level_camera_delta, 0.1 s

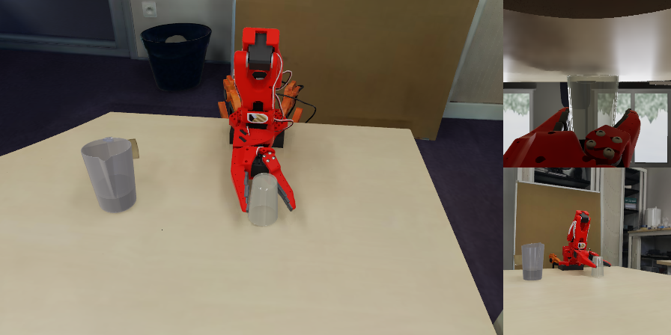R 26 442 463, -5 30 -95, 100 0 -5, 54. Camera 483, 2 63 78, 100 -3 0

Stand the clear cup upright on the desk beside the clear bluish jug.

R503501500500500500468
